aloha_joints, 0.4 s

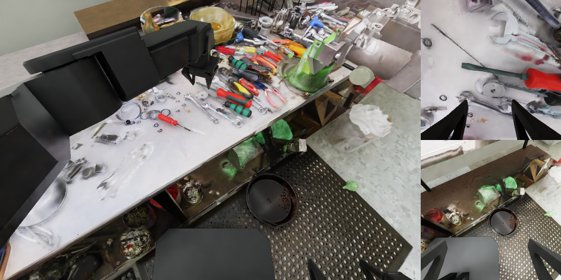R joints 73 3 -5 -136 -5 1 13, 180 -224 75, 77 -1 -64, -1 -100 0, 99. L joints 64 -6 -75 47 67 19 -79, 690 51 53, 2 -2 -100, -34 -94 1, 53. Torso joints 17. Base. Camera 216 25 504, 49 -1 -87, 0 -100 1
[1.121, -0.106, -1.306, 0.822, 1.171, 0.336, -1.376, 0.53, 1.274, 0.044, -0.085, -2.382, -0.095, 0.018, 0.232, 0.99, 0.017, 0.000, 0.000, 0.000]

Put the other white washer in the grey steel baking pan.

[1.112, -0.102, -1.339, 0.800, 1.198, 0.336, -1.363, 0.54, 1.274, 0.044, -0.085, -2.382, -0.095, 0.018, 0.232, 0.99, 0.017, 0.000, 0.000, 0.000]
